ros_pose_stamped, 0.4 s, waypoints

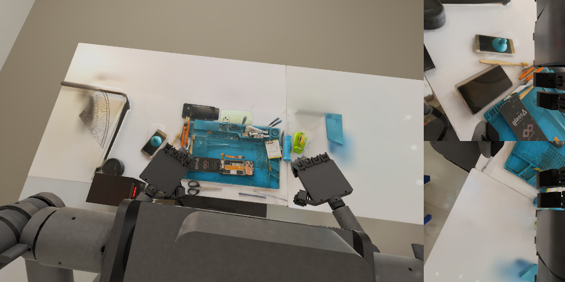R 216 -287 171, -17 -18 -97, -93 35 10, 71, tips -106 -35 153, -138 -107 148, -121 -131 147, -52 -80 41, -35 -101 40. L 209 220 151, 7 26 -96, 96 23 13, 76, tips -107 43 150, -142 125 146, -117 143 148, -47 84 40, -29 104 40. Camera 87 50 1035, 29 4 -96, 14 -99 0
right_pose: {position: {x: 0.2162, y: -0.2874, z: 0.1710}, orientation: {x: 0.571, y: -0.811, z: 0.025, w: 0.124}}
right_gripper: {position: 0.0709}
right_thumb: {thumb_x: -0.1057, thumb_y: -0.0353, thumb_z: 0.1528}
right_index: {index_x: -0.1384, index_y: -0.1068, index_z: 0.1483}
right_middle: {middle_x: -0.1212, middle_y: -0.1314, middle_z: 0.1472}
right_ring: {ring_x: -0.0516, ring_y: -0.0801, ring_z: 0.0415}
right_little: {little_x: -0.0350, little_y: -0.1014, little_z: 0.0404}
left_pose: {position: {x: 0.2086, y: 0.2202, z: 0.1506}, orientation: {x: -0.607, y: -0.783, z: -0.125, w: 0.055}}
left_gripper: {position: 0.0763}
left_thumb: {thumb_x: -0.1070, thumb_y: 0.0432, thumb_z: 0.1497}
left_index: {index_x: -0.1417, index_y: 0.1249, index_z: 0.1461}
left_middle: {middle_x: -0.1171, middle_y: 0.1428, middle_z: 0.1480}
left_ring: {ring_x: -0.0470, ring_y: 0.0838, ring_z: 0.0396}
left_little: {little_x: -0.0289, little_y: 0.1038, little_z: 0.0398}

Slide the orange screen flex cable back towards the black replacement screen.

right_pose: {position: {x: 0.2117, y: -0.2971, z: 0.1739}, orientation: {x: 0.578, y: -0.806, z: 0.027, w: 0.127}}
right_gripper: {position: 0.0698}
right_thumb: {thumb_x: -0.1058, thumb_y: -0.0351, thumb_z: 0.1529}
right_index: {index_x: -0.1383, index_y: -0.1066, index_z: 0.1477}
right_middle: {middle_x: -0.1215, middle_y: -0.1316, middle_z: 0.1468}
right_ring: {ring_x: -0.0515, ring_y: -0.0802, ring_z: 0.0419}
right_little: {little_x: -0.0352, little_y: -0.1015, little_z: 0.0400}
left_pose: {position: {x: 0.2087, y: 0.2202, z: 0.1506}, orientation: {x: -0.608, y: -0.783, z: -0.124, w: 0.054}}
left_gripper: {position: 0.0748}
left_thumb: {thumb_x: -0.1069, thumb_y: 0.0434, thumb_z: 0.1496}
left_index: {index_x: -0.1422, index_y: 0.1254, index_z: 0.1459}
left_middle: {middle_x: -0.1170, middle_y: 0.1427, middle_z: 0.1480}
left_ring: {ring_x: -0.0470, ring_y: 0.0838, ring_z: 0.0397}
left_little: {little_x: -0.0289, little_y: 0.1038, little_z: 0.0401}
